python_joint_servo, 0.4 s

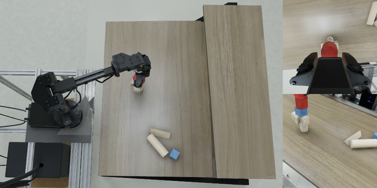R joints 25 -3 9 1 83 29, 262 123 173, 1 0 -100, -9 -100 0, 56. Camera 283 -190 1198, -1 24 -97, 100 4 0
arm.servo_j([0.428, -0.054, 0.153, 0.009, 1.451, 0.514])
arm.gripper.move(0.056)

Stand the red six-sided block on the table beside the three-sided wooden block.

arm.servo_j([0.427, -0.038, 0.240, 0.013, 1.360, 0.512])
